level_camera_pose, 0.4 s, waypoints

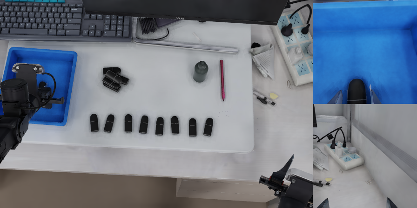R 357 999 199, 41 11 91, 91 -11 -40, 57. L -326 1086 434, 6 69 72, 100 -1 -8, 30. Camera 1110, 0 94 34, 100 0 0
R589750300541511591591489460057 L418771359506569572600499492030

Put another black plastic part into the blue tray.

R589750300541511591591489460056 L420761354507570571600499492029
